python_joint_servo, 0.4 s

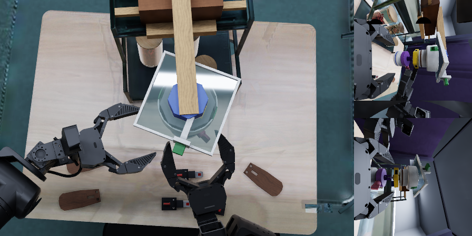R joints 11 -14 51 -82 20 -43 -48, 328 31 276, 91 28 32, 29 -96 1, 101. L joints 10 60 -29 -101 36 -21 -35, 335 119 214, 37 -90 -23, -93 -38 -1, 100. Camera 167 53 1206, 20 1 -98, 6 -100 0
right.servo_j([0.185, -0.253, 0.896, -1.434, 0.358, -0.746, -0.832])
right.gripper.move(0.101)
left.servo_j([0.183, 1.040, -0.510, -1.767, 0.620, -0.374, -0.609])
left.gripper.move(0.100)

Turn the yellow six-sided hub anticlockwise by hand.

right.servo_j([0.118, -0.287, 0.954, -1.491, 0.270, -0.665, -0.816])
right.gripper.move(0.100)
left.servo_j([0.182, 1.039, -0.510, -1.766, 0.621, -0.374, -0.610])
